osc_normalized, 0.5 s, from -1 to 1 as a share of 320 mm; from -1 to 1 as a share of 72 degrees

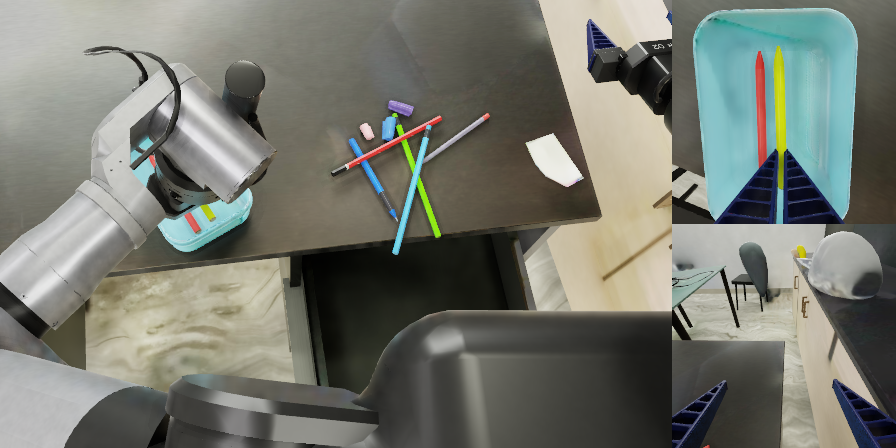R 532 -214 493, 94 15 -30, 16 -99 -2, 103. L 370 315 336, 25 16 -96, 55 -84 0, 8. Camera 4 199 1160, 37 -7 -93, -2 -100 6

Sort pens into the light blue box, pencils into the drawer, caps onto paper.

[0.000, 0.000, 0.000, 0.000, 0.000, 0.000, -1.00, 0.000, 0.000, -0.027, -0.001, -0.001, 0.002, 0.56]
